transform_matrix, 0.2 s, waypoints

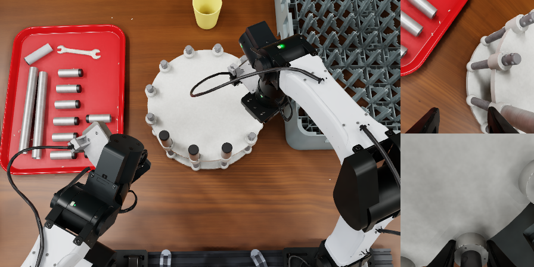R 328 -113 122, 0 -4 -100, 63 -78 3, 26. L 226 178 157, 61 -4 -79, 49 -77 42, 40. Camera 27 36 915, 30 -1 -95, -1 -100 0
right matrix: 0.778 0.629 0.001 0.328 0.628 -0.777 -0.035 -0.113 -0.021 0.028 -0.999 0.122; gripper: 0.026
left matrix: 0.623 0.486 0.613 0.226 0.639 -0.768 -0.041 0.178 0.450 0.418 -0.789 0.157; gripper: 0.040

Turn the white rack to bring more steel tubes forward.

right matrix: 0.689 0.725 0.001 0.335 0.725 -0.689 -0.007 -0.106 -0.004 0.005 -1.000 0.125; gripper: 0.018
left matrix: 0.599 0.372 0.709 0.216 0.530 -0.848 -0.003 0.175 0.600 0.378 -0.705 0.164; gripper: 0.041
